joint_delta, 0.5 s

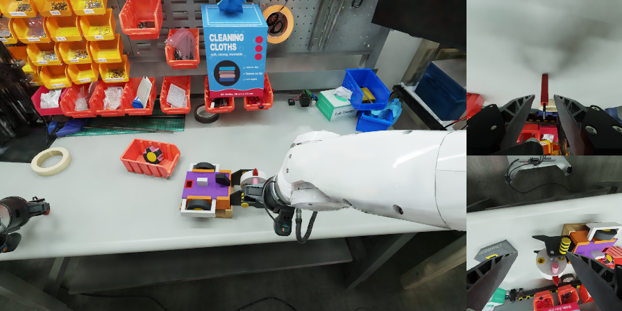R joints 75 -78 -69 -121 17 -13 25, 441 -110 132, 44 6 -90, 14 98 13, 83. L joints 116 11 -99 -88 74 -28 -6, 546 509 54, 69 7 -72, -10 100 0, 32. Camera 96 17 658, 68 -8 -73, -12 -99 0

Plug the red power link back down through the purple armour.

R522530463481464485489500 L512507496505496506504500
